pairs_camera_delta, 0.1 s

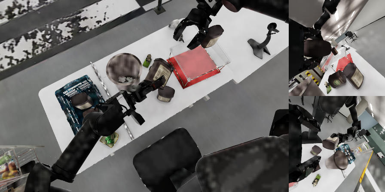R 153 -215 672, -53 77 36, -39 -59 70, 97. L 68 -83 704, 76 -54 36, -50 -12 86, 65. Camera 956, 0 -30 -95

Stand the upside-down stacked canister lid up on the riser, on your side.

R: position x=-23 y=+18 z=-10 rotation rx=-4.9 ry=-2.6 rz=+1.9 | L: position x=-9 y=-1 z=-7 rotation rx=+7.4 ry=+0.5 rz=+3.5 grip=-15
